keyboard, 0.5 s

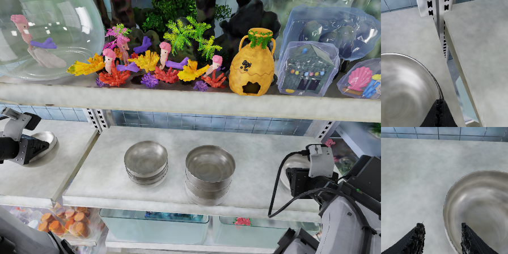R 302 454 307, -2 58 81, 100 2 2, 34. L -429 445 384, 26 68 69, 94 -2 -33, 2. Camera 555, 1 68 73, 100 -2 0

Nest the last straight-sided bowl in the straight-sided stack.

R> d4 f3 s1 x1 L> x2
